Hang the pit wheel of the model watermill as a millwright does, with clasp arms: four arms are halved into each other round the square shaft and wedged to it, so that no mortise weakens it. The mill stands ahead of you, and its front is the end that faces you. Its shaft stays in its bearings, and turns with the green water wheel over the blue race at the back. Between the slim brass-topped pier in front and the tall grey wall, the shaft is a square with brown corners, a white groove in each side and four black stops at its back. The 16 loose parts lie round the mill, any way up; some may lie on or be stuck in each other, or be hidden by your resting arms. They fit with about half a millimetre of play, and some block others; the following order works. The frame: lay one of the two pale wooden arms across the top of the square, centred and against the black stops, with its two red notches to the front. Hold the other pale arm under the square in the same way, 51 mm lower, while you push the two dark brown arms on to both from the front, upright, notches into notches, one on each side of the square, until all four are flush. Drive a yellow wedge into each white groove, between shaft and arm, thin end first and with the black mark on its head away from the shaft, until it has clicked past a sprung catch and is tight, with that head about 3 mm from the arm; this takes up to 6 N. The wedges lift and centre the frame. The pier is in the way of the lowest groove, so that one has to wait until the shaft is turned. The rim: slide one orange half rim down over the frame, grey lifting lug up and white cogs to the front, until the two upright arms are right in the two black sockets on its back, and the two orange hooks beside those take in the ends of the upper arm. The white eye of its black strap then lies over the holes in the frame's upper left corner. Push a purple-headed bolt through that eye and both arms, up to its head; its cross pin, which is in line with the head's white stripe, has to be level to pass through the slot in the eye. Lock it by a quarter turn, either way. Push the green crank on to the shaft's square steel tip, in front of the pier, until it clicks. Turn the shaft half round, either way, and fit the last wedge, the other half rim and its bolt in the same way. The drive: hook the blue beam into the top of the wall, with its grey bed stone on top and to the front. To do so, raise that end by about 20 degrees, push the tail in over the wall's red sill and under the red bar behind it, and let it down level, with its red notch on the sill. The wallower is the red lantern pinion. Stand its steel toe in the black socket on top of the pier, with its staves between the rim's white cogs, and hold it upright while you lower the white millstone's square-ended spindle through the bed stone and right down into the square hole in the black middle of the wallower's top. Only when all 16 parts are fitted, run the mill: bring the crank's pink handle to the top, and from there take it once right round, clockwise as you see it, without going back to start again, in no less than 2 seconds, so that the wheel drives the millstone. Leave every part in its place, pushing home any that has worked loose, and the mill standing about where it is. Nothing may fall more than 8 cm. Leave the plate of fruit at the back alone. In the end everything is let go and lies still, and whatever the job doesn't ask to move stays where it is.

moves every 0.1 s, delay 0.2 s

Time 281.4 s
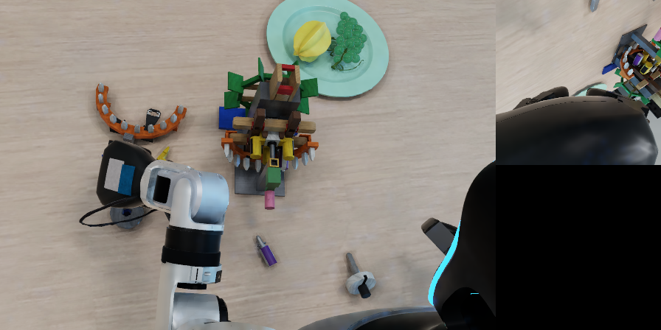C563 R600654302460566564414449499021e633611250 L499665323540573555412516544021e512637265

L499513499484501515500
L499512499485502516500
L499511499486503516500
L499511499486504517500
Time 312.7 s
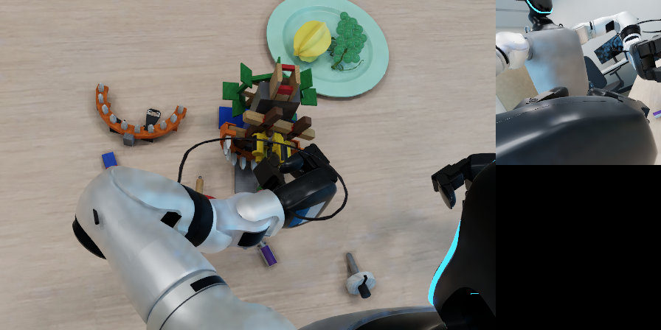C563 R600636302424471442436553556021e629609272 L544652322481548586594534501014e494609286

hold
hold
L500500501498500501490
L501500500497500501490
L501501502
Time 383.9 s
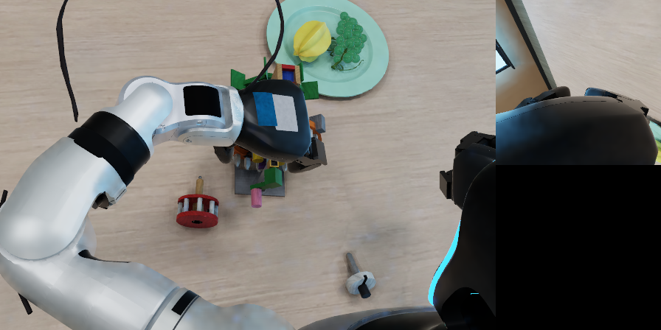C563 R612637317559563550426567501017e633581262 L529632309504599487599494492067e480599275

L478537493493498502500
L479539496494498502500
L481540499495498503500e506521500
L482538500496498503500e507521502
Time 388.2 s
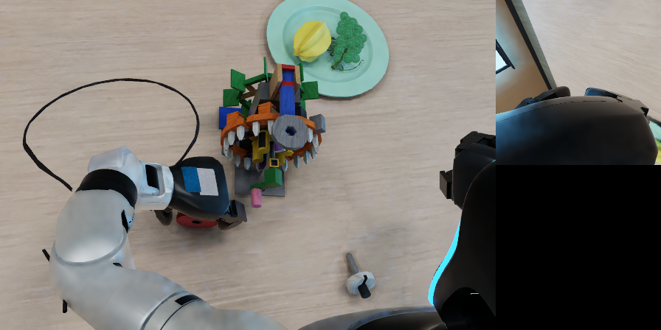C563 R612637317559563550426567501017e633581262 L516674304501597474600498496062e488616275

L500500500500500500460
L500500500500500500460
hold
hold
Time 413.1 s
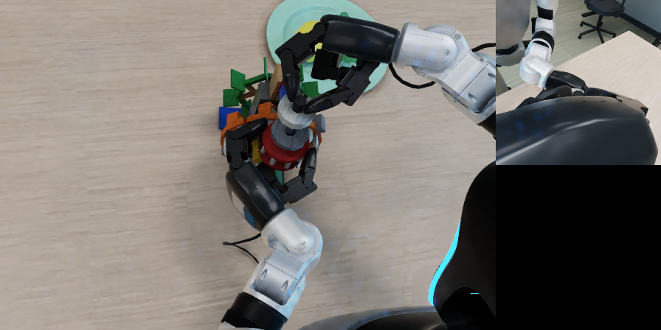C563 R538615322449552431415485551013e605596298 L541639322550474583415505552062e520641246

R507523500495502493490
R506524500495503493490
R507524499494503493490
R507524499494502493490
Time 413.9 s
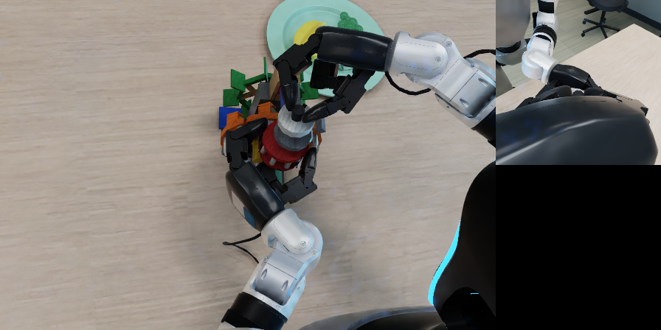C563 R539620322451552430415490553014e605597297 L541639322550474583415505552062e520641246

R503505499
R503505499
R503505499498500497490
R503506499498500497490
R503506499
R503505499
R503505498
R503505498
R502505498
R503505500500499503490
R504505500502499508490
R503505501504498512490
R503505502505498513490
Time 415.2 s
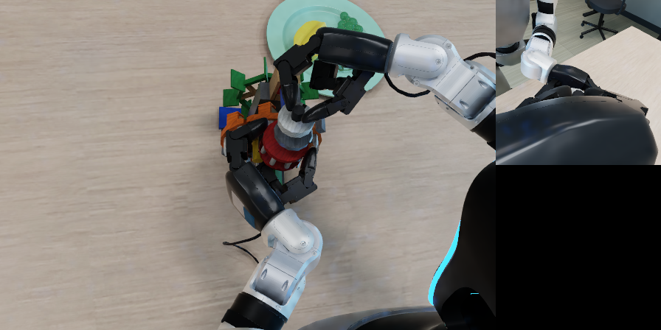C563 R540620322448549430415483551014e605599297 L541639322550474583415505552062e520641246

R501505502503496507490
R500505501502494502490
R500505500500495498490
R501505498500496498490
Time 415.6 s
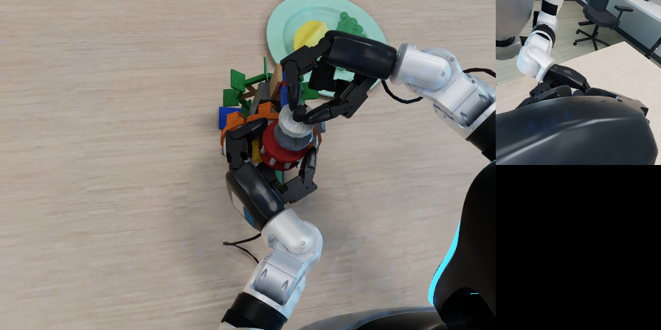C563 R540620322447545428415472545014e605603296 L540639322549474583415505552062e520641246

R502505498500500497490
R503505497499503498490
R504506498499507498490
R504506498499508497490
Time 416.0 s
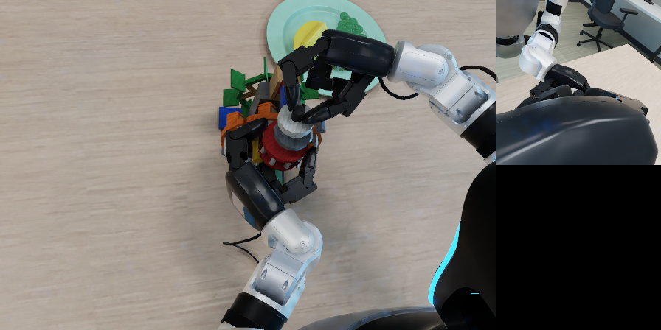C563 R540620322447545429416472545014e605603296 L540639322549474583415505552062e520641246

R504506499499508497490
R504506499498507497490
R504506500498503497490
R503506501498500497490
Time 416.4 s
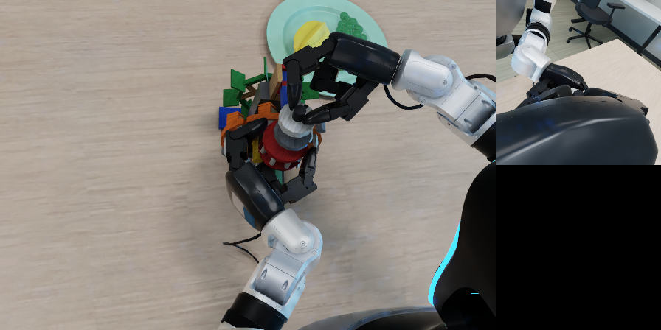C563 R540620322439545435421471554014e608602295 L540639322549474583415505552062e520641246

R502506501498496497490
R501506499498493497490
R502506499499495497490
R502506500499498497490
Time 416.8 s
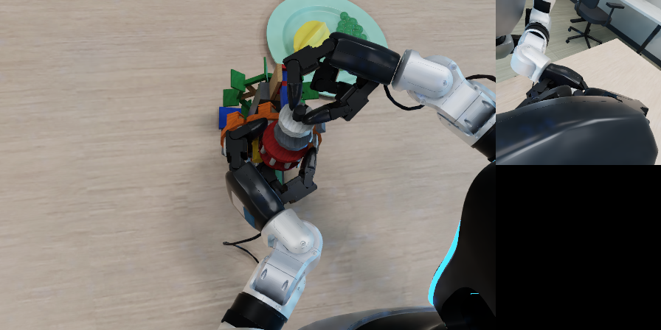C563 R540620322442545432419471551014e608603295 L540639322549474583415505552062e520641246

R502506500499500497490
R502506500499500497490
R503506500499500497490
R503506499499500497490
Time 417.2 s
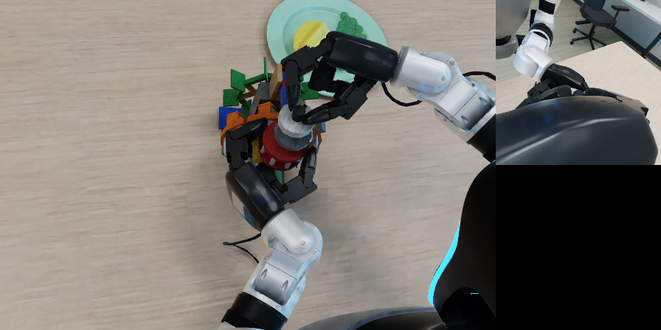C563 R540620322443545431418471549014e606603295 L540639322549474583415505552062e520641246

R502506500499500497490
R502506499499500497490
R503506500499500497490
R503506499499500497490
R503506500499500497490
R502506500499500497490
R503506500499500497490
R503506500499500501490 L500500501499500500490
R502505501500499505490 L500500502498500500490
R502505501501499508490
R502505501501499509490
R501504501501493505490
R500501502501487502490
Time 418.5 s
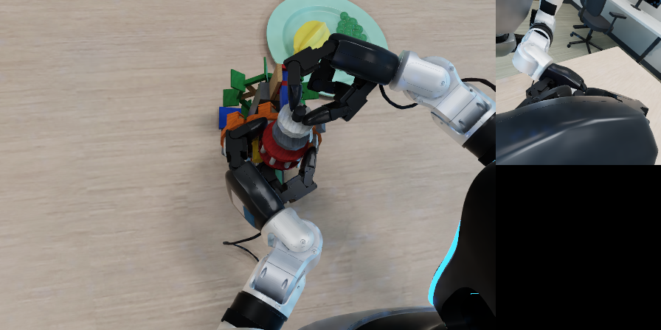C563 R540621322440540430420463547014e605605295 L540639323549475583415506552062e520641247

R500501502500489500490
R500500501500494500490
R501500500500503500490
R502500499499508500490
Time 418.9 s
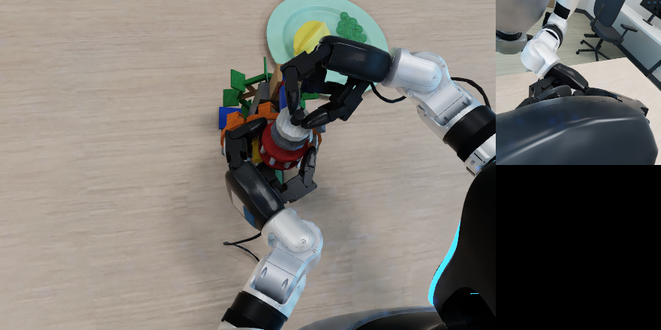C563 R540622322449540423415461536014e601607296 L540639322549475584415506552062e520641247

R502500499499514499490
R502500499500517499490
R501500499500516499490
R500500500500513499490
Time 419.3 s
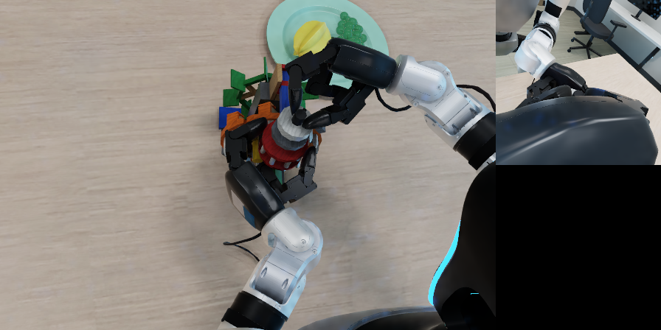C563 R541622322438538432422461549014e606607294 L540639322549475584415506552062e520641247

R499501502500506499490
R499501503500500499490
R499501502500492499490
R499500501500487499490
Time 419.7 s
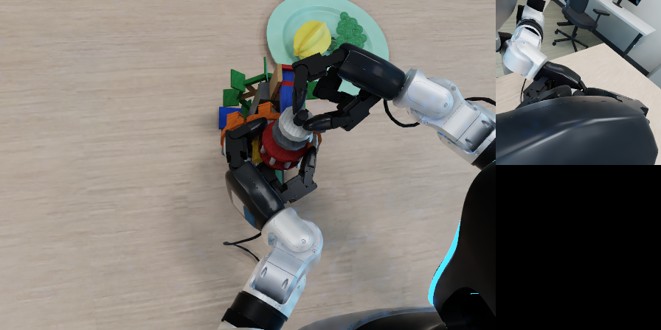C563 R541622322433539437426461555014e609607293 L540639322549475583415506552062e520641247

R500499501500491499490
R501496502501496500490
R501496502
R501497502
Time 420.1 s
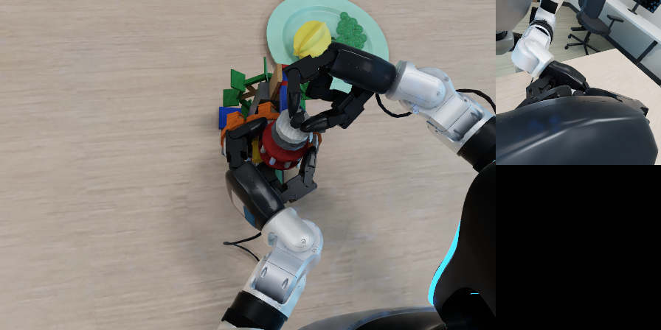C563 R540623322440539431420463548014e606607294 L540639323549475583415506552062e520641247

R501496502
R501496502
R501497502
R501497502
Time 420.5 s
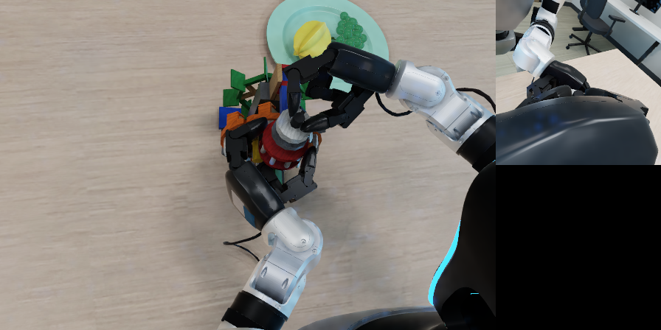C563 R540623322441540430420463547014e606607294 L540639323549475583415506552062e520641247

R500497501
R500497501
R500497501
R500497502
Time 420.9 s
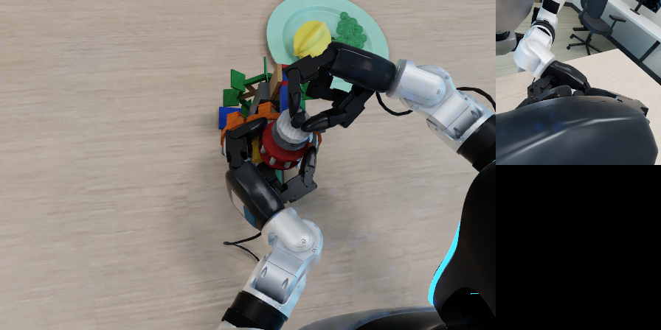C563 R541623322441540430420463547014e606607295 L540639323549475583415506552062e520641247

R500498502
R500498501
R500498501
R500498501
R500498501
R500498500
R500498500
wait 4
R499500501498499500490
R500501503497499499490
R499502502497495499490
R498503500498492500490
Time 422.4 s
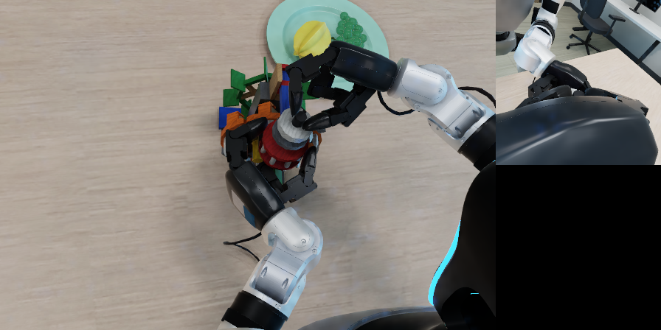C563 R541623322442539429419465547014e605607295 L540638323549475583415506552062e520641247

R499504499499496500490
R500506498
R501506498499506499490
R502508498499510499490
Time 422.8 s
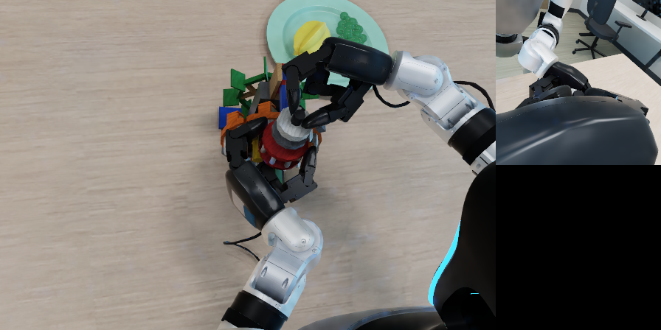C563 R541623323444538427418464544014e604607295 L540638323549475583415506552062e520641247

R501509498499509498490
R500510499499506498490
R499511499499499497490
R499512499499494497490
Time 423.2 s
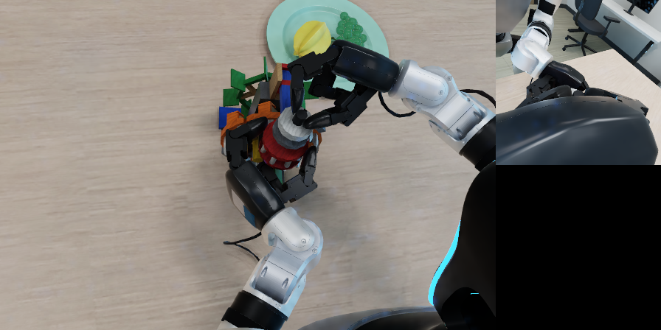C563 R541623323437538432423463551014e606607294 L540638323549475583415506552062e520641247

R500511499498495497490
R501511499498498497490
R501510499498500497490
R501511499497500497490
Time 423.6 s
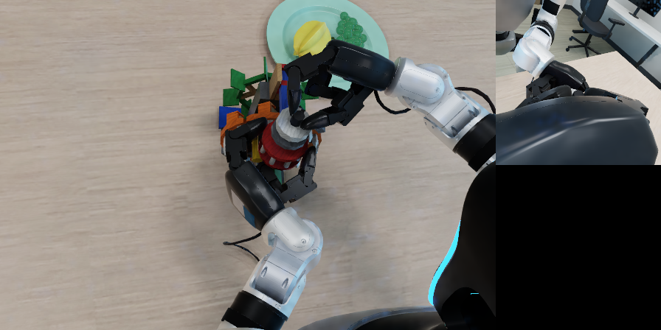C563 R540623322441538429420461546014e605608295 L540639323549475584415506552062e520641247

R501511499497501497490
R501511499497501497490
R501510499497501497490
R501510499497500497490
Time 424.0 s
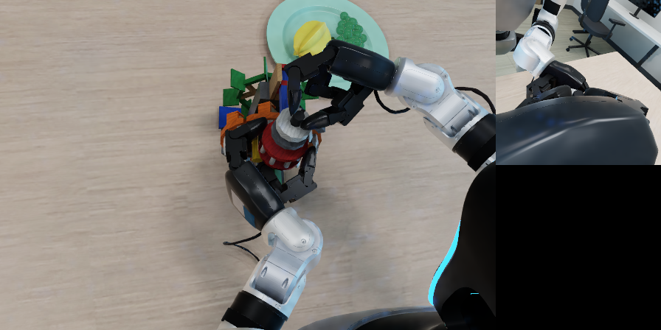C563 R540623322441538429420461546014e604608295 L540639323549475584415506552062e520641247

R501510499497500497490
R501511499497501497490
R501510499498501497490
R501510499498501497490
R501511499498500497490
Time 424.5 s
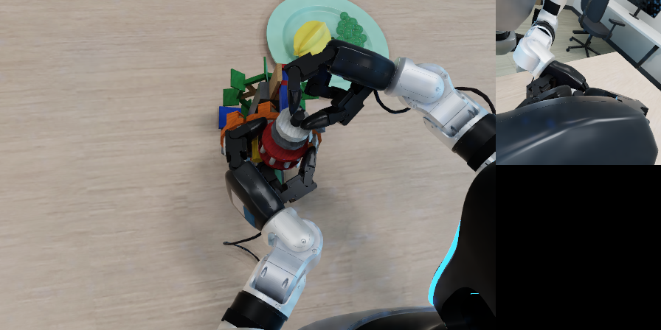C563 R540623322441538429420461546014e604608295 L540639323549475584415506552062e520641247

R501508501498500498490 L502499499501500501490
R501505502498500499490 L502500499502500502490
R500506502497498498490
R499506501497495498490
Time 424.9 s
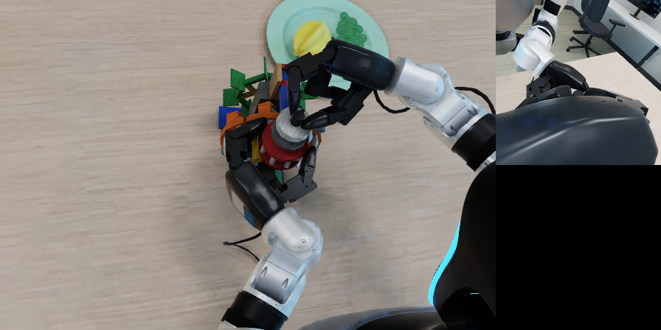C563 R541623322441538428420461545014e603608295 L540639322549476584415505552062e520641247

R499506500498496498490
R500507499498498499490
R500507498498501499490
R501507497498504499490
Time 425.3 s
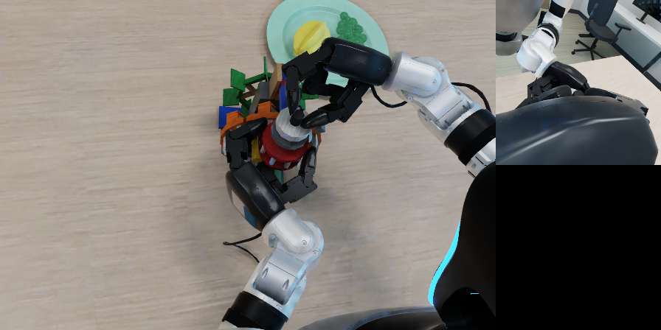C563 R540623323445538425417461541014e602608296 L540639322549475583414504552062e520641247

R501507497498507498490
R502507497498509498490
R502508498498508497490
R502509498498506497490
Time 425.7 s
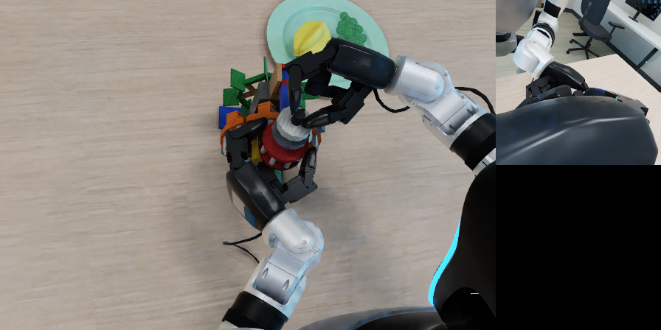C563 R541622323439536430422461548014e604608295 L541639322549475583414504552062e520641247

R501509499498502497490
R501509500
R500510500499496497490
R499509498499493497490
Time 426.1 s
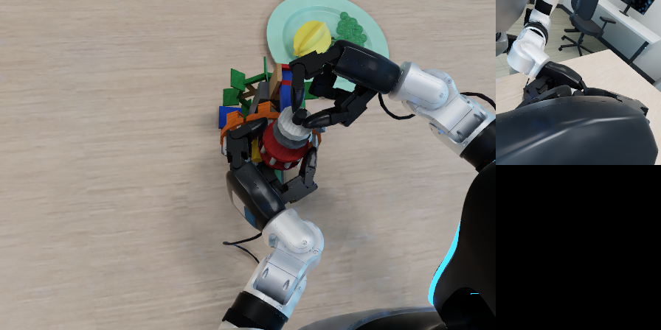C563 R541622323436536433424461552014e606608294 L541639322549475583414504552062e520641247

R499509499498495497490
R500509499498498498490
R500508499498500498490
R500508499498500498490
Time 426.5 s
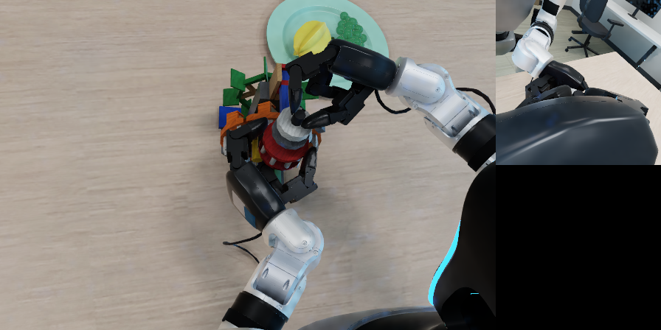C563 R541623323440537429420461546014e604608295 L541639322549475583414504552062e520641247

R500508499498500498490
R500508499498500498490
R500508499498500498490
R500507499498501498490
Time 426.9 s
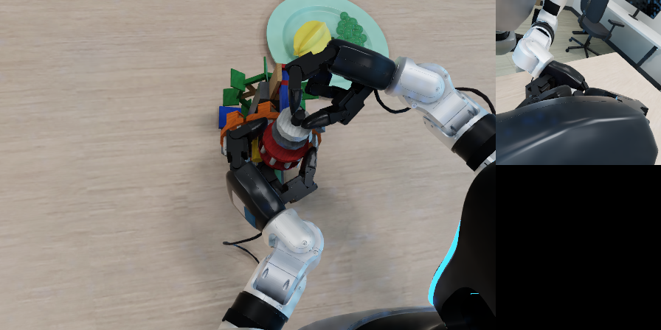C563 R541623323441537429420461546014e604608295 L541639322549475583414504552062e520641247

R500507499498501498490
R500507499498501498490
R501507499
R501507499
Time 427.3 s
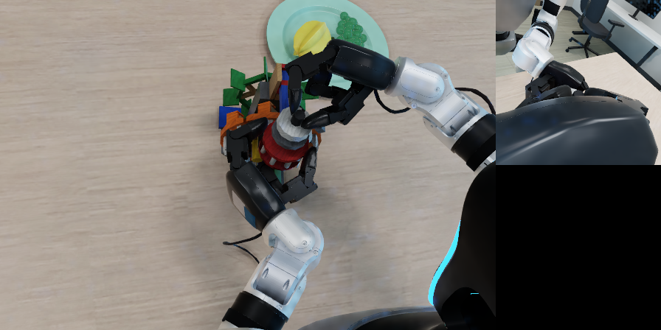C563 R541623323440537429420461546014e604608295 L541639322549475583414504552062e520641247

R500507499
R500506500 L500500501499500500490
R500505502499500499490 L500500501498500500490
R499505501500493499490
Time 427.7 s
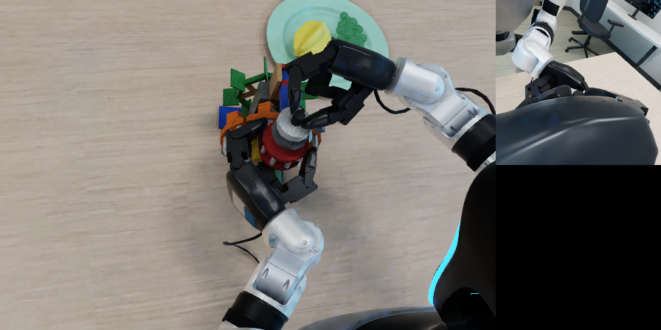C563 R541623323440537429421461547014e603608295 L541639322549475583414504552062e520641247

R498506500499488499490
R500506500499490499490
R501506499499494498490
R502506498499501498490
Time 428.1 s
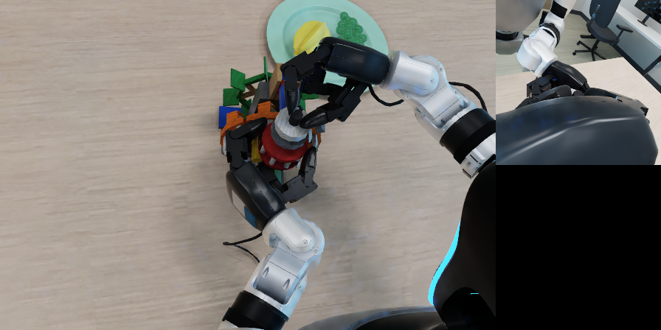C563 R540623323448537423416460537014e599608296 L540639323549476584414504551062e520641247

R502506497498507498490
R502506497498513498490
R502506496498517498490
R501507497499515498490
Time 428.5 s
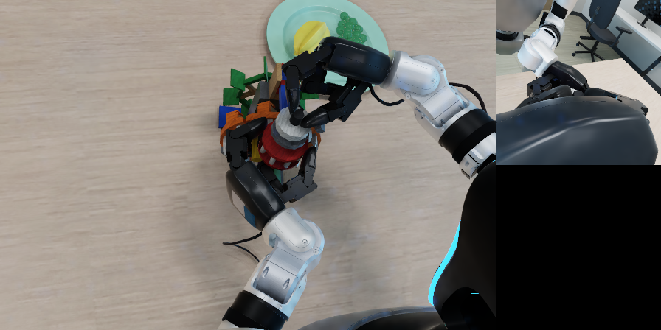C563 R540623323443536427419460543014e601608295 L540639323549476584414504551062e520641247

R501507498499513498490
R500507499499506498490
R500507500499500497490
R499508500499492497490
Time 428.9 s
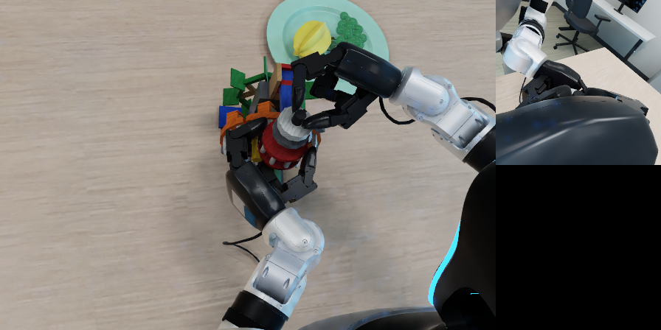C563 R541623323431536437428460556014e608608293 L540639323549476584414504551062e520641247

R498507498499486497490
R500507499499490498490
R502506499499496498490
R502506499
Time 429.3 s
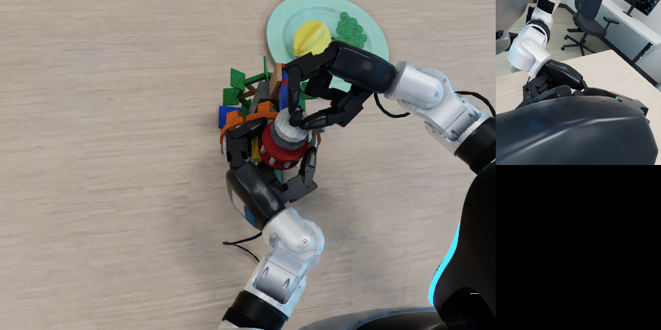C563 R540623323439537430421460547014e605608294 L540639323549476584414504551062e520641247

R501506499
R501506499
R501506499
R501506499
R501505499
R501504499
R501504499
R501504499
R501504499
R501504499
R501504499
R501504499
R501504499
R501504499
R501504499
R501506499499500500490
R501508499498501501490
R501508499
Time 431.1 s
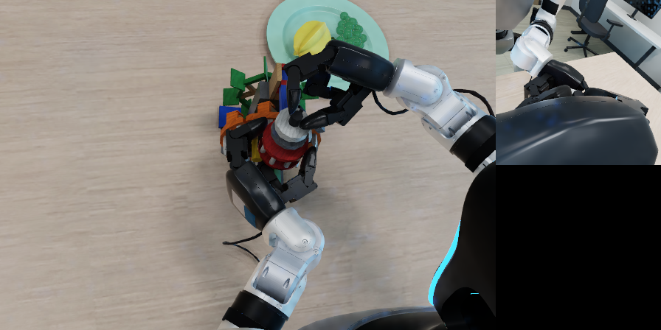C563 R540623323440537429421460546014e604609295 L540639323549476584414504551062e520641247

R501506499
R500505499
R500504499
R500504499
